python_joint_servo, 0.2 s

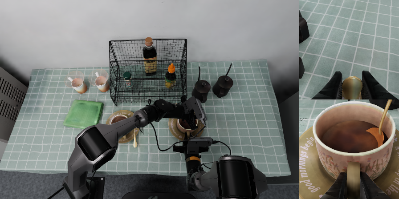R joints 85 106 -16 90 -62 -6, 207 -141 52, 87 -3 -49, -3 -100 1, 11. L joints -50 118 -81 -86 26 98, 280 -190 144, 15 -82 -55, -98 -20 3, 16. Camera 0 -2 873, 43 3 -90, -2 -100 -5
right.servo_j([1.480, 1.849, -0.284, 1.571, -1.082, -0.097])
right.gripper.move(0.011)
left.servo_j([-0.866, 2.062, -1.417, -1.493, 0.448, 1.716])
left.gripper.move(0.016)

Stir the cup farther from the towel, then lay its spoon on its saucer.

right.gripper.move(0.000)
left.servo_j([-0.858, 2.002, -1.384, -1.428, 0.446, 1.671])
left.gripper.move(0.000)
